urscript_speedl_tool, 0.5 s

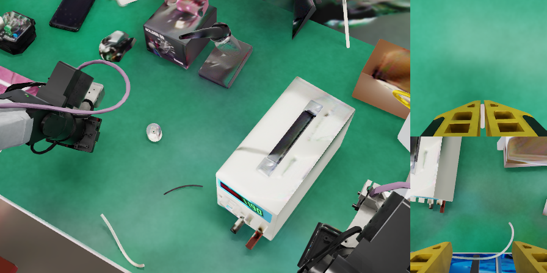R 182 635 171, 24 87 43, 87 0 -49, 52. L -238 889 491, 12 92 37, 96 -1 -29, 3. Camera 947, 0 88 48, 100 0 0

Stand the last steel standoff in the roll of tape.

speedl(in_tool([0.000, 0.000, 0.000, 0.00, 0.00, 0.00]), a=5) # right
rq_move(115) # right
speedl(in_tool([-0.006, 0.106, -0.055, -0.35, 1.09, 0.29]), a=5) # left
rq_move(255) # left
